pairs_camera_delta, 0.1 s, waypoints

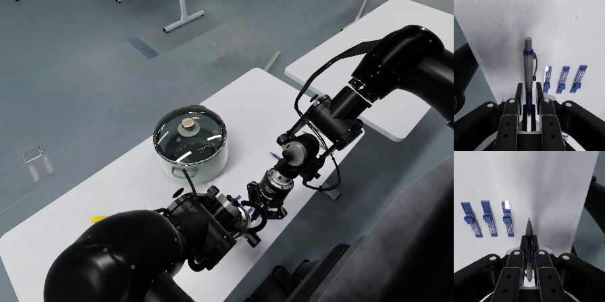R 86 184 676, -28 72 63, 66 62 -42, 8. L 50 210 660, 25 35 90, -66 -62 42, 20. Camera 725, 0 -56 -83

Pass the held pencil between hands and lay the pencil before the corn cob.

R: position x=+0 y=+1 z=+0 rotation rx=-0.1 ry=+0.0 rz=+0.0 grip=-8 | L: position x=+0 y=+1 z=+0 rotation rx=-0.2 ry=+0.2 rz=-0.2 grip=-20
